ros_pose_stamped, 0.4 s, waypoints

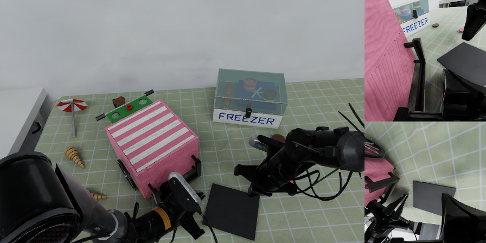R 272 -139 43, 8 30 -95, -24 -92 -31, 0. L 266 -9 22, 57 -64 -52, -80 -58 -15, 0. Camera 17 9 606, 66 3 -75, 0 -100 -5
right_pose: {position: {x: 0.2718, y: -0.1395, z: 0.0432}, orientation: {x: -0.980, y: 0.126, z: -0.020, w: 0.154}}
right_gripper: {position: 0.0000}
left_pose: {position: {x: 0.2660, y: -0.0094, z: 0.0224}, orientation: {x: 0.759, y: -0.428, z: 0.464, w: 0.161}}
left_gripper: {position: 0.0000}

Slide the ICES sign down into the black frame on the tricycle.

right_pose: {position: {x: 0.2382, y: -0.1594, z: 0.0434}, orientation: {x: -0.975, y: 0.139, z: 0.024, w: 0.169}}
left_pose: {position: {x: 0.2640, y: -0.0084, z: 0.0214}, orientation: {x: 0.759, y: -0.429, z: 0.462, w: 0.162}}
